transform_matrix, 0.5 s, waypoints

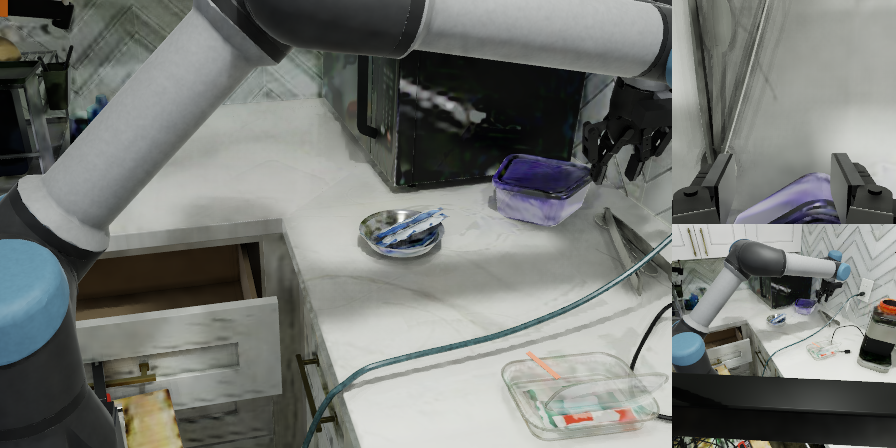R 245 -794 401, 23 -4 -97, 5 100 -3, 46. Camera -577 -183 813, 86 -20 -47, -22 -98 0
matrix: -0.973 0.049 0.227 0.245 0.040 0.998 -0.045 -0.794 -0.229 -0.035 -0.973 0.401; gripper: 0.046

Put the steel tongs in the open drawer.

matrix: -0.970 0.144 0.197 0.247 0.133 0.989 -0.065 -0.880 -0.204 -0.037 -0.978 0.358
